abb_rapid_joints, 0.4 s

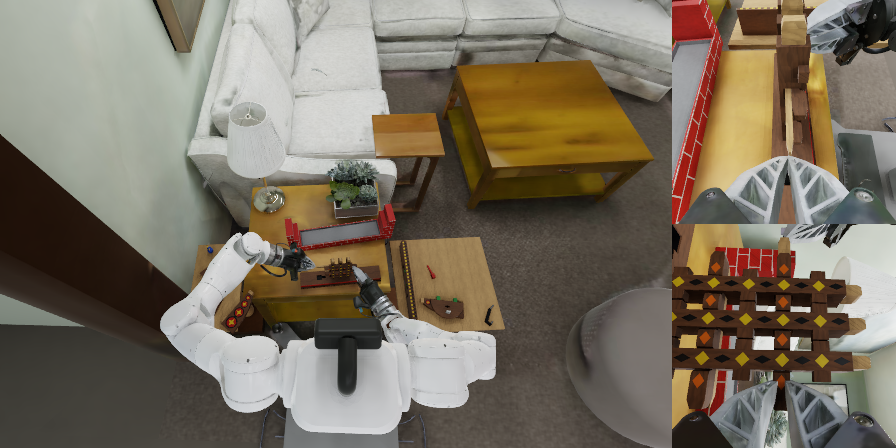R joints -71 -52 6 -73 -39 18 -53, 427 -57 128, 84 54 2, -3 0 100, 12. L joints 51 -38 -31 -77 -24 3 -58, 431 113 137, 7 -71 -70, -100 -8 -2, 0. Camera -98 8 1389, 50 1 -87, 0 -100 -1
T_ROB_R: MoveAbsJ [-70.7,-52.4,5.7,-72.5,-38.5,18.1,-53.1], vmax, fine, tool0;
T_ROB_R: g_MoveTo 11.5;
T_ROB_L: MoveAbsJ [51.1,-37.6,-31.0,-77.2,-23.7,3.3,-58.2], vmax, fine, tool0;
T_ROB_L: g_MoveTo 0.0;

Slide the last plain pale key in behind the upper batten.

T_ROB_R: g_MoveTo 0.0;
T_ROB_L: MoveAbsJ [54.2,-39.9,-32.8,-70.2,-28.4,-5.8,-59.6], vmax, fine, tool0;
